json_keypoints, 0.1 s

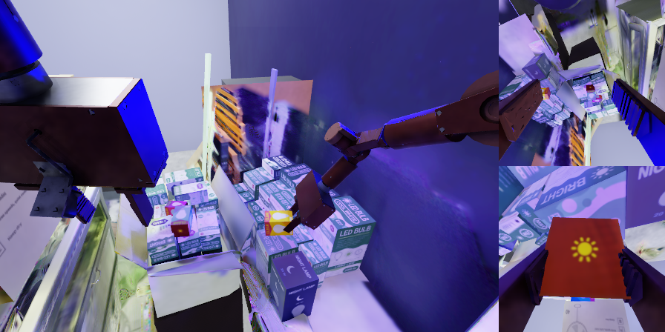R 675 -120 263, 3 54 -84, -100 7 0, 43. L 355 161 589, 26 -2 -97, 7 100 0, 68. Base. Camera 135 -1 781, 86 0 -51, 0 -100 0
{"right": {"points": [670.8, -185.1, 364.0, 706.1, -122.4, 263.0, 643.7, -118.1, 263.2]}, "left": {"points": [324.3, 162.9, 704.8, 358.1, 204.4, 588.8, 352.2, 117.0, 588.9]}, "base": [0.0, 0.0, 0.000]}

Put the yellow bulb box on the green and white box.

{"right": {"points": [670.8, -185.7, 353.6, 704.8, -122.8, 252.7, 645.1, -118.6, 252.9]}, "left": {"points": [324.2, 162.9, 704.8, 358.1, 204.6, 588.9, 352.1, 116.6, 589.0]}}
